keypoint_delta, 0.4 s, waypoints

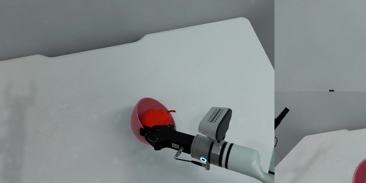R 20 677 210, -84 39 38, 54 51 67, 6. L -374 552 313, -8 -22 97, 98 -17 4, 62. Camera 811, 0 90 43, 100 0 0

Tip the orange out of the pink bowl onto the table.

R515505505501466527492468512
